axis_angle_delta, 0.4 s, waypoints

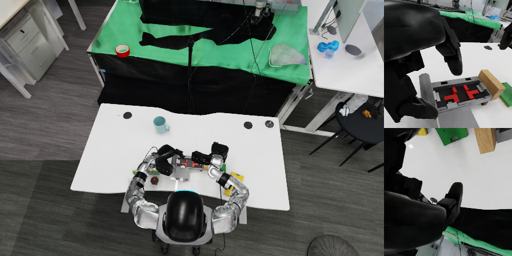R 353 -128 142, 1 3 -100, 100 1 1, 89, tips -15 31 131, -16 135 130, -48 45 63. L 319 68 122, -12 -45 -89, -63 72 -28, 58, tips 3 -54 133, 1 -121 133, -40 -46 63. Camera -133 -16 1255, 51 1 -86, 5 -100 2

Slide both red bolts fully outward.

right position: -0.1 0.1 0.2; rotation: 0.98 0.22 -0.04 1.2; gripper: 9.5; thumb: 0.0 0.1 0.0; index: 0.0 -0.1 0.0
left position: 1.0 -1.6 -0.8; rotation: 0.55 -0.70 -0.45 20.3; gripper: 1.9; thumb: 0.2 -1.6 -0.2; index: 0.4 1.5 -0.2
